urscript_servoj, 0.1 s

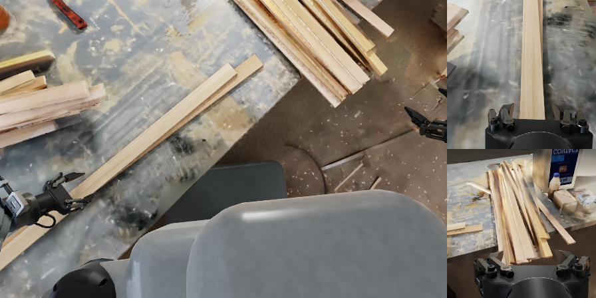R joints 42 -55 -65 124 55 -34 -51, 292 -451 249, 75 30 -59, 37 -93 -1, 89. L joints 148 -35 -87 -119 -25 9 48, 206 373 38, 32 -47 -82, -82 -57 0, 66. Camera 119 12 973, 15 -2 -99, -11 -99 0
servoj([0.7265, -0.9651, -1.1359, 2.1715, 0.9652, -0.5891, -0.8914]) # right
rq_move(0) # right
servoj([2.5868, -0.6100, -1.5204, -2.0776, -0.4444, 0.1487, 0.8382]) # left
rq_move(67) # left

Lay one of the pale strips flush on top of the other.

servoj([2.5844, -0.6051, -1.5057, -2.0713, -0.4404, 0.1405, 0.8270]) # left
rq_move(69) # left
